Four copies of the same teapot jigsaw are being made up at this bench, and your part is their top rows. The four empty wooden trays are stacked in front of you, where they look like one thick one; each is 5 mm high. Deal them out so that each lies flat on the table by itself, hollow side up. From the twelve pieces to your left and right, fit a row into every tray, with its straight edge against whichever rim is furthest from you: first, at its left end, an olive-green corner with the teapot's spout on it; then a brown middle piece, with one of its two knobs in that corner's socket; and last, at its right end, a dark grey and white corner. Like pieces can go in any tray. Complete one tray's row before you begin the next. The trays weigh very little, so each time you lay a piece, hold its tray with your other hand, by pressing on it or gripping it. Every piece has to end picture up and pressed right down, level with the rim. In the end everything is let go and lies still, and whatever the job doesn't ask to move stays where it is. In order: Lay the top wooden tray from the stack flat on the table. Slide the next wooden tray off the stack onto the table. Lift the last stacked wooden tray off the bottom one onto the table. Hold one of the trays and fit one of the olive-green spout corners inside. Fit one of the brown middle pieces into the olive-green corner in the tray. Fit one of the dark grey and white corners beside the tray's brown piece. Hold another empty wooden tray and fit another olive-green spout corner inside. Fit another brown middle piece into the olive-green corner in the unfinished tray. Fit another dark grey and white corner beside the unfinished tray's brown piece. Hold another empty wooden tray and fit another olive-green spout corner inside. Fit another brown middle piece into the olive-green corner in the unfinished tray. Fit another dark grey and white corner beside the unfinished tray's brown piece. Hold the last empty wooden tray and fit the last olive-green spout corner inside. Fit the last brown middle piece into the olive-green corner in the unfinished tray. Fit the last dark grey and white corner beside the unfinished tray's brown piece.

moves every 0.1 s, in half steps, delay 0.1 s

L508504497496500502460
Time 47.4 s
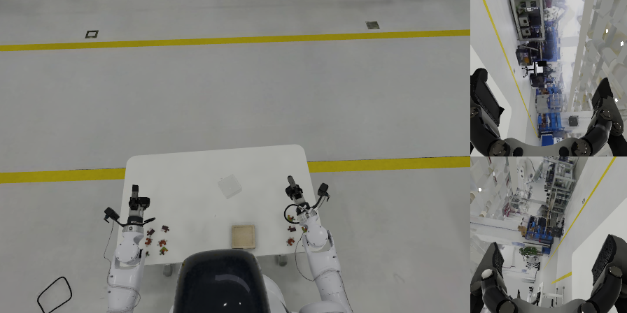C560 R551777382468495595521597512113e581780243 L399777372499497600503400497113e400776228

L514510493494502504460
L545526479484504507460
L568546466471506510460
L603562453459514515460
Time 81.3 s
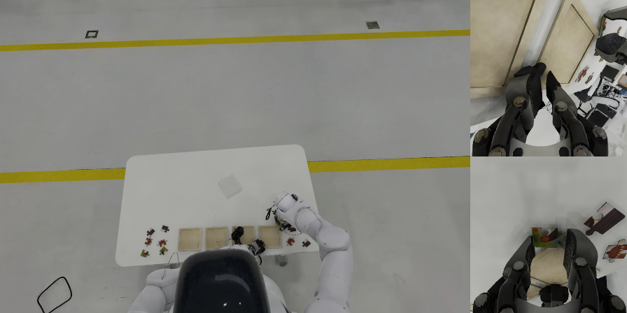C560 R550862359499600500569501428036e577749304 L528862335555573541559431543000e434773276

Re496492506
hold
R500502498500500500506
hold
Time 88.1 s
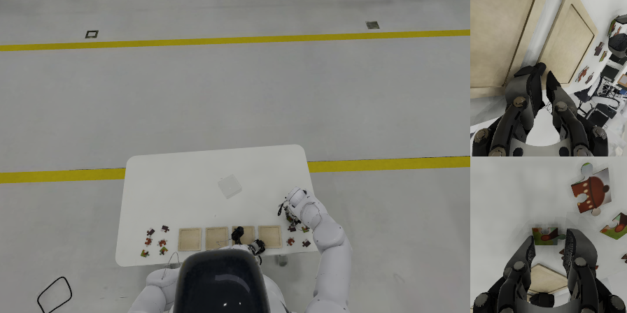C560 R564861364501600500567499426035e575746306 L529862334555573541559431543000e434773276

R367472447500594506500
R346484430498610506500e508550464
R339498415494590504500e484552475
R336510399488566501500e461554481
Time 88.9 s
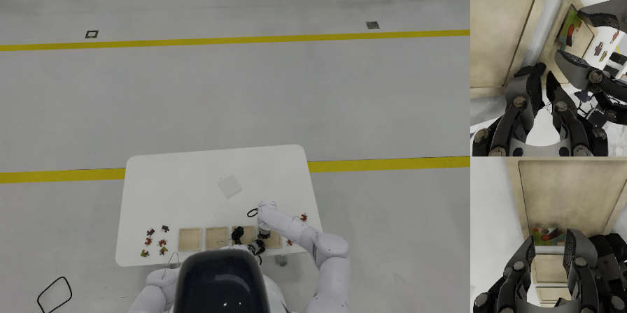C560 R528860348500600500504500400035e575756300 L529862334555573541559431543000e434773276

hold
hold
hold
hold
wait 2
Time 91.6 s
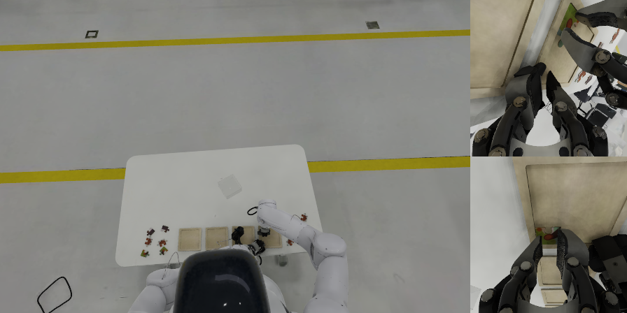C560 R528860350500600500502500400023e574756300 L529861335556572541559431543000e434773276

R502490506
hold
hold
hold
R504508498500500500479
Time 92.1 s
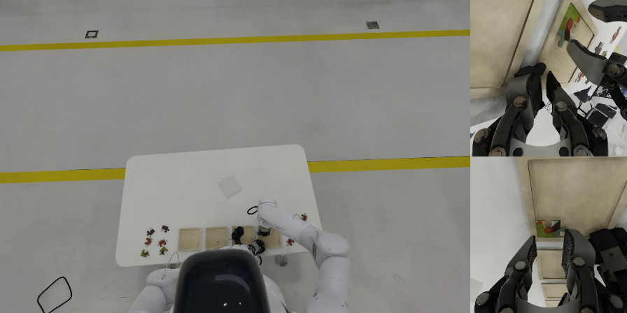C560 R528858350500600500502500400031e575755300 L529862335556572541559431543000e434773276

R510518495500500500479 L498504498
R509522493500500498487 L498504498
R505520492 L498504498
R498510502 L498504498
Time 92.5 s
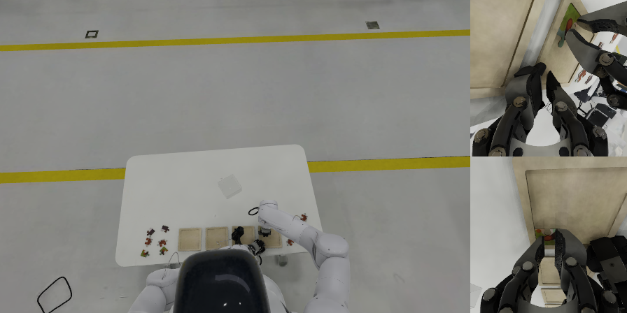C560 R530861350500600501502501400012e575756300 L529862335556572541559431543000e434773276

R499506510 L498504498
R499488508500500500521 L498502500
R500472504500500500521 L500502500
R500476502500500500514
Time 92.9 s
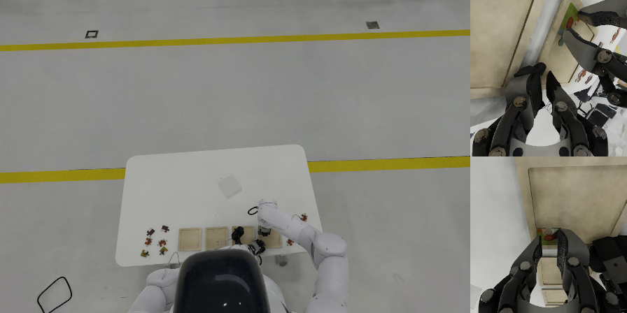C560 R529860350501600500502500400024e574756300 L529862335556572541559431543000e434773276

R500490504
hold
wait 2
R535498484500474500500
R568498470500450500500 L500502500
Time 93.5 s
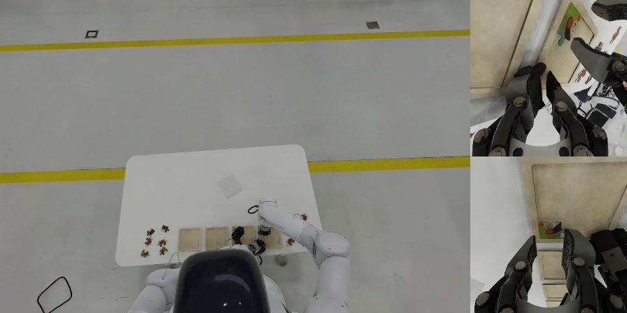C560 R530858350500600500507500400031e577754300 L529862335556572541559431543000e434773276

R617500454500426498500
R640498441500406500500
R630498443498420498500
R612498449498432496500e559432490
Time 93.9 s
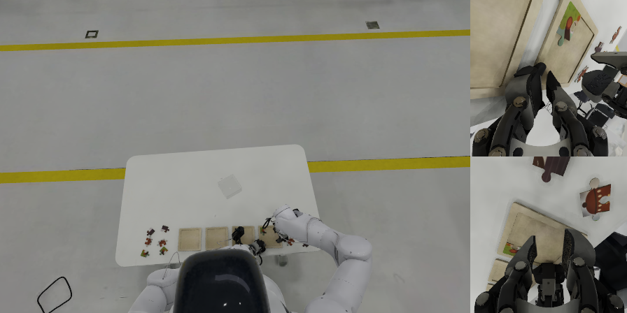C560 R549858342498600501557502418031e592746296 L529862335555572541559431543000e434773276

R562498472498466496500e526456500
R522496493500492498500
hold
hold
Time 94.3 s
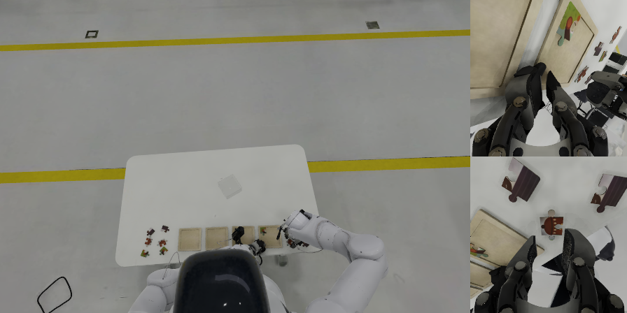C560 R560857337500600501574501433031e598739295 L529862335555572541559431543000e434773276

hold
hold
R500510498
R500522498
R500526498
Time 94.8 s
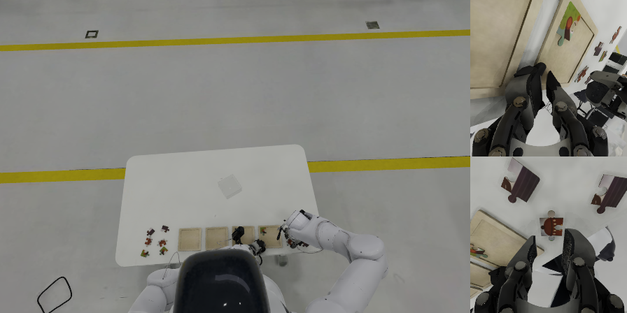C560 R560858337499600501574501433031e598739295 L529862335555572541559431543000e434773276

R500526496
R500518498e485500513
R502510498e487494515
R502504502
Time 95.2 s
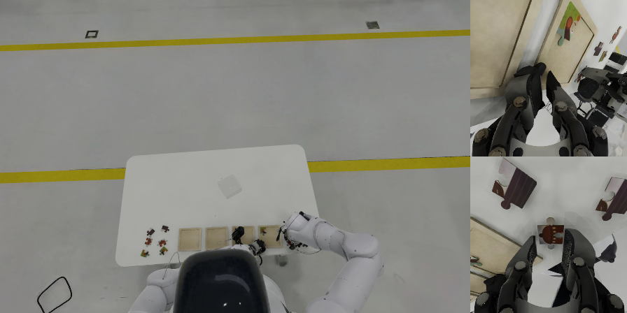C560 R560862337499600500574501433032e596741296 L529862335555572541559431543000e434773276

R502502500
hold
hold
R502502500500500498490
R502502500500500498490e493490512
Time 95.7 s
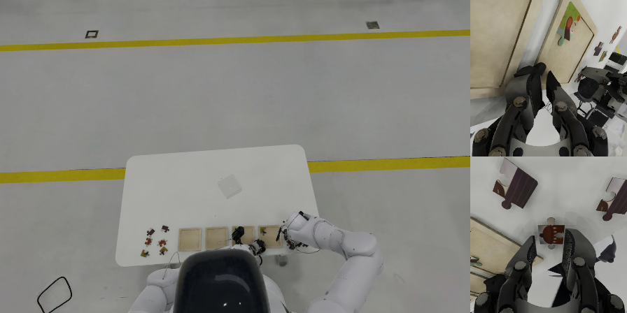C560 R560862337499600500574501433031e595740298 L529862335556572541559431543000e434773276

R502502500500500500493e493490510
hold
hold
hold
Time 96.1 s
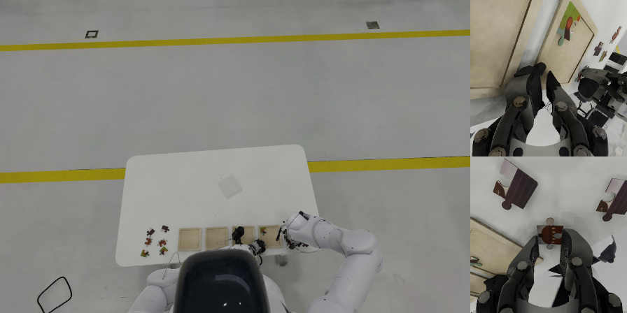C560 R560862337499600500574501433026e594739299 L529862335556572541559431543000e434773276

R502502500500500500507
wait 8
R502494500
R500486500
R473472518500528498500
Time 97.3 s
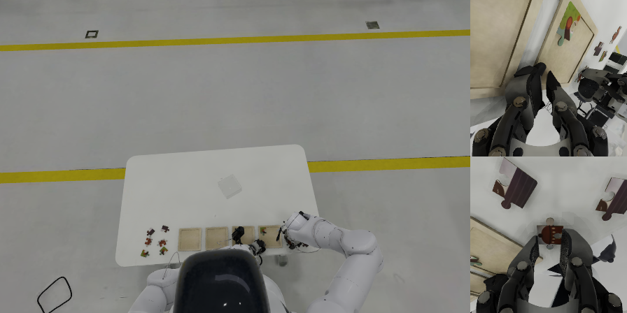C560 R560862337499600500574501433026e594739299 L529862335556572541559431543000e434773276

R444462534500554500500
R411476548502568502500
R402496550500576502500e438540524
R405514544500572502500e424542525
